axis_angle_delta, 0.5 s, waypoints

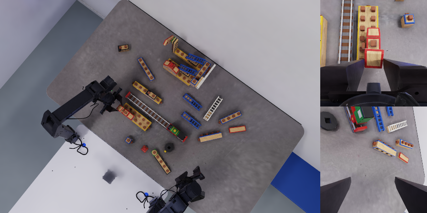R 271 -329 183, 65 7 -76, 74 -31 60, 76. L 296 180 129, -2 -49 -87, -100 1 2, 31. Camera 296 -116 1526, 10 9 -99, 61 -79 -1

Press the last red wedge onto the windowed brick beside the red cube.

right position: 0.0 0.0 0.0
left position: 0.0 0.0 -0.9; rotation: -0.37 -0.90 0.21 1.1; gripper: 0.0
